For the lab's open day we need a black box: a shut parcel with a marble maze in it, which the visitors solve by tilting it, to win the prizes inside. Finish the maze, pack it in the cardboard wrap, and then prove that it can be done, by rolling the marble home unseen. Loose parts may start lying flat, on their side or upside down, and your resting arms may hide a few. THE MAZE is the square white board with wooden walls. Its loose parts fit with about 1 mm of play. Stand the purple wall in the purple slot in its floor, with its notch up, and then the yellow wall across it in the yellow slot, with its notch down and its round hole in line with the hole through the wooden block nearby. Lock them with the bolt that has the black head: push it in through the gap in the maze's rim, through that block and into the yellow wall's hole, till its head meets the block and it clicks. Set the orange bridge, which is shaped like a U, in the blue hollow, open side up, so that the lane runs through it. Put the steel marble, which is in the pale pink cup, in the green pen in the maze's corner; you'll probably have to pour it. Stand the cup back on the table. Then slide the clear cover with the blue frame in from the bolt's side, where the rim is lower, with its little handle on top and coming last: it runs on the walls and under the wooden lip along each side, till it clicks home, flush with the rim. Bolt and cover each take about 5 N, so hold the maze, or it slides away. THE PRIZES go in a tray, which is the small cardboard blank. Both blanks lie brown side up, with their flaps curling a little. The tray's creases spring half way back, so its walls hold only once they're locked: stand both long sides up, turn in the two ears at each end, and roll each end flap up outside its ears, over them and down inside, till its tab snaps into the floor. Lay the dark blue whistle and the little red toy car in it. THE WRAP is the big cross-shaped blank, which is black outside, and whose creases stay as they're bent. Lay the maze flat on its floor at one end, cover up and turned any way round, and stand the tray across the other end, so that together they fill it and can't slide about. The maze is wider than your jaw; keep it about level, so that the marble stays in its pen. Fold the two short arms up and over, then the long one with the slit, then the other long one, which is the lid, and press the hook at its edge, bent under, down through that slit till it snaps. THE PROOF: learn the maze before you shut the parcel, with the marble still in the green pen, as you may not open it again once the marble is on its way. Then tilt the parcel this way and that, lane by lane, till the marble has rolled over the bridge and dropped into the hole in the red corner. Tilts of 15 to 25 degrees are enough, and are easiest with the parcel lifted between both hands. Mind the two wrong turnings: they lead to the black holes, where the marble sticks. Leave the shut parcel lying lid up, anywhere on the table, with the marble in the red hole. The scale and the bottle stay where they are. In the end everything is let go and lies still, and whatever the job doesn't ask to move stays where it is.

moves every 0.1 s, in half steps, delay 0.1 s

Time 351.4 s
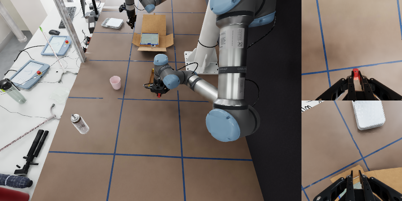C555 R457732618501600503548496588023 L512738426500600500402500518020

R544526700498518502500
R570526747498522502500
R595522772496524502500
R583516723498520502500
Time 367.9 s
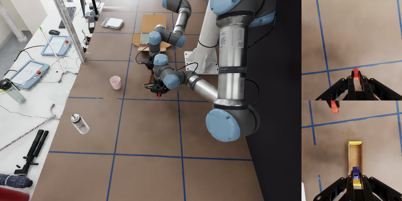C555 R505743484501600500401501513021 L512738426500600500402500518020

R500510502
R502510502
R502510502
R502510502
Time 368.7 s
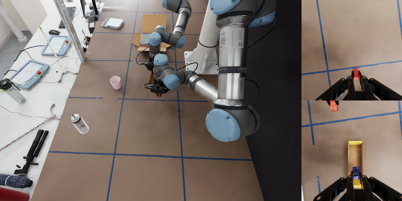C555 R505745484501600500401501513021 L512738426500600500402500518020

R500510502
R500506500
R500504500
hold
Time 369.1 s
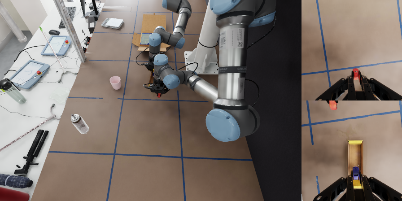C555 R505746484501600500401501513021 L512738426500600500402500518020

hold
hold
R500500500500500502514
R500498500500500502509
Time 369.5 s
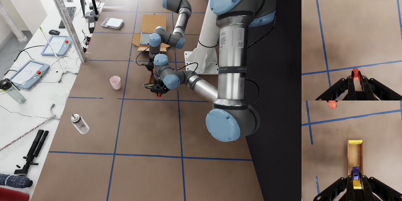C555 R505747484501600500401501513021 L512738426500600500402500518020

R500498500500500500509
R500498500500500500509
R500498500500500500509
hold
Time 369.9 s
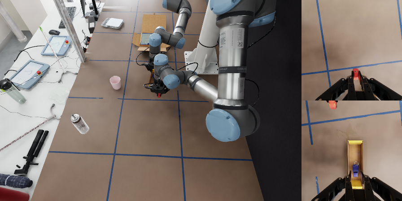C555 R505747484500600500401500513032 L512738426500600500402500518020

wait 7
R500490500
R500478500
R500466500
R500460500
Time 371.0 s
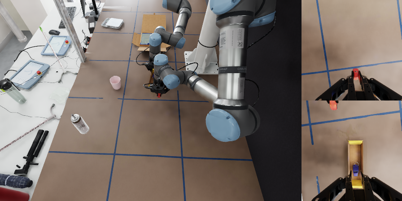C555 R505745484500600500401500513030 L512738426500600500402500518020

R498466502
R496476502
R496486502
R496494504
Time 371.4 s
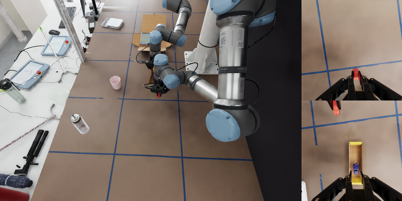C555 R505741484500600500401500513030 L512738426500600500402500518020

R496498504
R496498502
R498500502
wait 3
R471506527504508496500
R402512598514530489500
R314514696525560477500
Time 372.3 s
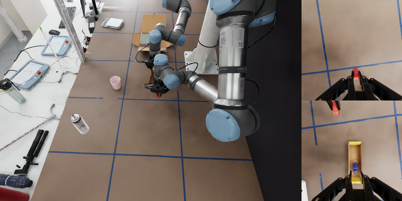C555 R504741485500600501401500514030 L512738426500600500402500518020

R327514683525556479500
R364508648519544483500
R328492701523564477500
R370492657517550483500
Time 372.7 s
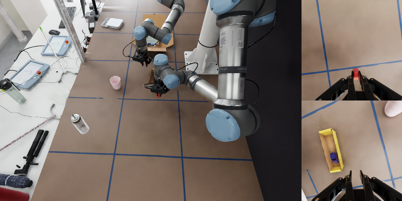C555 R485742505509599509406506535030 L512738426500600500402500518020

R321472727521576475500
R359474680515560481500
R344458709515572477500
R367456684511566482500
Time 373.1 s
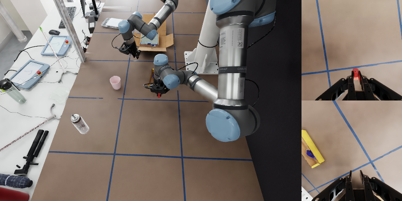C555 R466740527521597513419510558030 L512738426500600500402500518020

R402466640507550486500
R438476593506534490500
R466486551504520494500
R485494527502510496500
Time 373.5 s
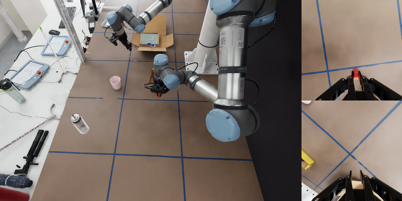C555 R453736545529595511434512575030 L512738426500600500402500518020

R492498512
R496498504
hold
hold
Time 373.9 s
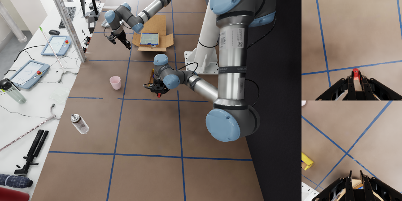C555 R452735548531594510437512577030 L512738426500600500402500518020

R500498496
R502498496
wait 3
R489520579508524492500
R476552749527580471500
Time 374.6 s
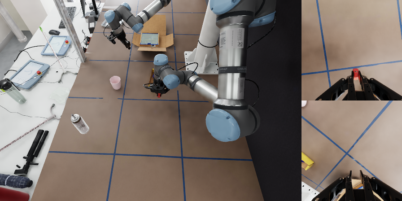C555 R451735548531594510437512577030 L512738426500600500402500518020

R476552749527578471500
R479544717523568475500
R486544803531602465500
R492532739523582471500
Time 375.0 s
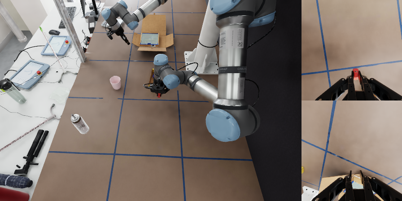C555 R449740572543590509462509592030 L512738426500600500402500518020

R497530764525594469500
R500520694519570477500
R503514632513548483500
R503508580508528490500
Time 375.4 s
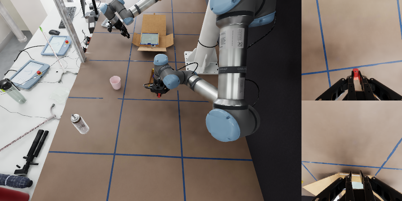C555 R448743601555584500496502600030 L512738426500600500402500518020

R502506542504514494500
R501504524502508498500
R501504514
R500502510
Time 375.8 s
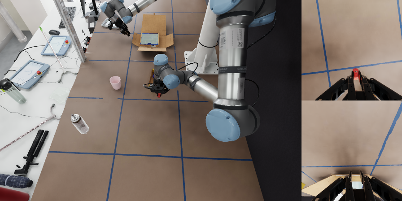C555 R448744607557582497505500600030 L512738426500600500402500518020

R500502506
hold
R498498496
R500498494
